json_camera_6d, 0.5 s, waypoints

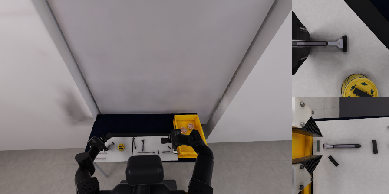R 283 539 1335, 12 68 72, 0 -73 69, 49. L -414 545 1402, 11 50 86, 73 55 -41, 13. Camera 1398, -4 -69 -73
{"right": {"position": [0.283, 0.539, 1.335], "rotation": [-0.993, 0.084, 0.087, -0.001, -0.726, 0.688], "gripper": 0.049}, "left": {"position": [-0.414, 0.545, 1.402], "rotation": [0.676, -0.669, 0.309, 0.729, 0.547, -0.411], "gripper": 0.013}}

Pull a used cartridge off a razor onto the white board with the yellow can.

{"right": {"position": [0.283, 0.539, 1.335], "rotation": [-0.993, 0.083, 0.087, -0.001, -0.727, 0.687], "gripper": 0.049}, "left": {"position": [-0.415, 0.540, 1.397], "rotation": [0.676, -0.669, 0.310, 0.730, 0.547, -0.410], "gripper": 0.000}}
